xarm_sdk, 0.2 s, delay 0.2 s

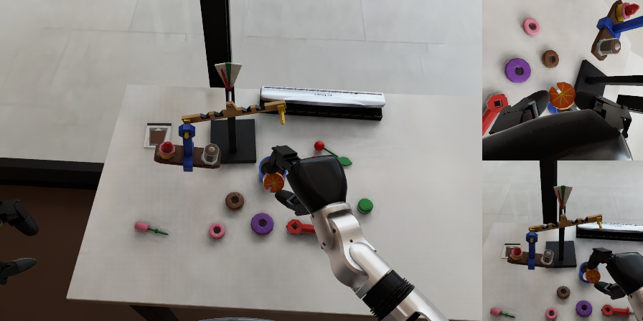R 324 -58 86, 37 55 -75, 72 34 60, 32, tips -13 58 126, -14 98 123, -48 37 56. L 199 314 119, 12 -57 -81, 99 12 6, 33, tips 23 65 122, 27 106 128, 51 42 48. Camera 0 -6 709, 50 1 -86, 1 -100 -1
right.set_servo_cartesian([323.6, -57.7, 85.9, 141.3, -15.8, 127.4])
right.set_gripper_position(282)
right.move_thumb(-13.5, 58.3, 125.8)
right.move_index(-14.3, 98.0, 123.4)
right.move_middle(-48.0, 36.6, 56.1)
left.set_servo_cartesian([198.7, 314.1, 119.3, 175.6, 35.2, 94.2])
left.set_gripper_position(296)
left.move_thumb(23.3, 64.7, 122.2)
left.move_index(26.6, 106.5, 127.8)
left.move_middle(50.9, 42.4, 47.6)

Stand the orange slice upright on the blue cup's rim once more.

right.set_servo_cartesian([345.9, -75.9, 71.6, 136.8, 20.9, 125.6])
right.set_gripper_position(0)
right.move_index(-14.3, 98.2, 123.5)
left.set_servo_cartesian([201.8, 322.4, 124.5, 174.3, 34.6, 94.8])
left.set_gripper_position(264)
left.move_thumb(23.4, 64.5, 122.2)
left.move_index(26.6, 106.7, 127.9)
left.move_middle(50.8, 42.4, 47.5)
